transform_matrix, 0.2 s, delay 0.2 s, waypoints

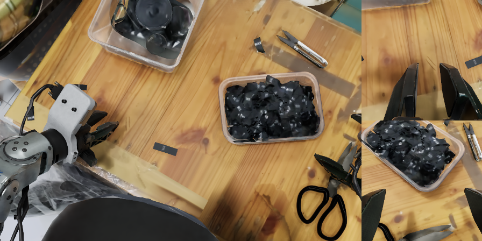R 287 -210 92, 38 65 -66, 86 -51 -1, 82. L 228 151 51, 61 -43 -66, -42 -89 19, 22. Camera 115 -4 723, 21 6 -98, 26 -97 0
right matrix: 0.343 0.859 0.379 0.287 0.561 -0.511 0.651 -0.210 0.753 -0.011 -0.658 0.092; gripper: 0.082
left matrix: 0.671 -0.422 0.610 0.228 -0.162 -0.886 -0.435 0.151 0.724 0.193 -0.663 0.051; gripper: 0.022

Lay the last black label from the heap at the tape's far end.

right matrix: 0.344 0.860 0.377 0.286 0.565 -0.510 0.648 -0.210 0.750 -0.010 -0.662 0.091
left matrix: 0.627 -0.635 0.451 0.264 -0.135 -0.659 -0.740 0.028 0.767 0.403 -0.499 0.062; gripper: 0.023
